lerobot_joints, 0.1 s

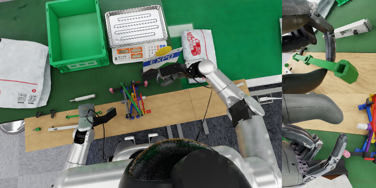R joints -49 -26 51 -71 -27 55 16, 376 -110 207, -70 55 -45, 69 38 -61, 19, tips 65 141 101, 66 140 131, 26 100 80, 23 99 84, 8 124 87. L joints 4 8 -18 -100 -73 -37 26, 291 253 44, -1 13 -99, -99 -14 0, 8, tips 36 -139 99, 21 -130 142, -11 -109 87, -17 -111 85, -26 -133 88. Camera 155 10 1008, 22 -3 -98, -13 -99 0
{"right_j1.pos": -49.5, "right_j2.pos": -26.2, "right_j3.pos": 50.9, "right_j4.pos": -71.4, "right_j5.pos": -26.9, "right_j6.pos": 54.6, "right_j7.pos": 16.2, "right_grip.pos": 18, "right_thumb_x.pos": 64.5, "right_thumb_y.pos": 141.3, "right_thumb_z.pos": 100.8, "right_index_x.pos": 66.3, "right_index_y.pos": 140.5, "right_index_z.pos": 130.7, "right_middle_x.pos": 26.1, "right_middle_y.pos": 100.4, "right_middle_z.pos": 80.5, "right_ring_x.pos": 22.5, "right_ring_y.pos": 98.8, "right_ring_z.pos": 84.0, "right_little_x.pos": 8.4, "right_little_y.pos": 124.1, "right_little_z.pos": 87.4, "left_j1.pos": 4.5, "left_j2.pos": 7.6, "left_j3.pos": -18.3, "left_j4.pos": -100.3, "left_j5.pos": -73.0, "left_j6.pos": -36.5, "left_j7.pos": 25.8, "left_grip.pos": 8, "left_thumb_x.pos": 35.9, "left_thumb_y.pos": -138.6, "left_thumb_z.pos": 98.5, "left_index_x.pos": 21.3, "left_index_y.pos": -130.1, "left_index_z.pos": 141.9, "left_middle_x.pos": -11.1, "left_middle_y.pos": -108.8, "left_middle_z.pos": 86.7, "left_ring_x.pos": -17.2, "left_ring_y.pos": -111.3, "left_ring_z.pos": 84.9, "left_little_x.pos": -26.2, "left_little_y.pos": -132.7, "left_little_z.pos": 88.1}

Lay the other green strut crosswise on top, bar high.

{"right_j1.pos": -49.5, "right_j2.pos": -26.2, "right_j3.pos": 50.9, "right_j4.pos": -71.4, "right_j5.pos": -26.9, "right_j6.pos": 54.6, "right_j7.pos": 16.2, "right_grip.pos": 21, "right_thumb_x.pos": 64.3, "right_thumb_y.pos": 141.7, "right_thumb_z.pos": 100.2, "right_index_x.pos": 66.3, "right_index_y.pos": 140.2, "right_index_z.pos": 130.6, "right_middle_x.pos": 26.1, "right_middle_y.pos": 100.4, "right_middle_z.pos": 80.5, "right_ring_x.pos": 22.5, "right_ring_y.pos": 98.8, "right_ring_z.pos": 83.9, "right_little_x.pos": 8.3, "right_little_y.pos": 124.1, "right_little_z.pos": 87.4, "left_j1.pos": 1.6, "left_j2.pos": 9.9, "left_j3.pos": -22.7, "left_j4.pos": -103.6, "left_j5.pos": -73.1, "left_j6.pos": -39.8, "left_j7.pos": 21.1, "left_grip.pos": 0, "left_thumb_x.pos": 36.0, "left_thumb_y.pos": -138.5, "left_thumb_z.pos": 98.8, "left_index_x.pos": 21.3, "left_index_y.pos": -130.1, "left_index_z.pos": 141.9, "left_middle_x.pos": -11.1, "left_middle_y.pos": -108.8, "left_middle_z.pos": 86.6, "left_ring_x.pos": -17.2, "left_ring_y.pos": -111.3, "left_ring_z.pos": 84.9, "left_little_x.pos": -26.2, "left_little_y.pos": -132.7, "left_little_z.pos": 88.1}
